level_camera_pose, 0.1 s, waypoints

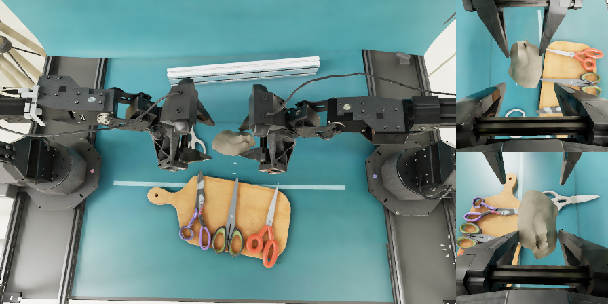R 27 587 201, -71 70 2, 3 1 100, 53. L -44 558 194, 72 69 -4, -5 0 -100, 68. Camera 806, -1 96 29, 100 1 0
R507647300429570502503501600053 L489639298572569496495500400068

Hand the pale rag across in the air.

R507647300429571502504501600014 L492642299573569496495499400068
